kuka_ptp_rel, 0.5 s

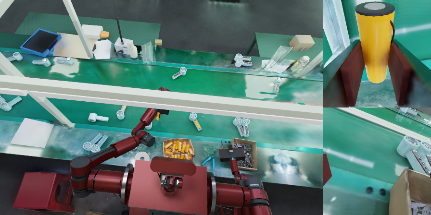R joints 71 -67 -82 -118 15 31 -10, 388 -435 105, 93 -2 -36, 11 -94 33, 92. L joints -139 -128 94 -44 18 108 -19, 549 102 98, -15 3 -99, -18 -98 0, 21. Camera -80 43 1406, 47 3 -88, 10 -99 2

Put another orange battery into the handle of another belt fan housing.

L: PTP_REL {A1 1.68, A2 5.28, A3 -0.88, A4 -1.18, A5 -0.96, A6 -1.98, A7 4.77}
L: GRIP(11.2)
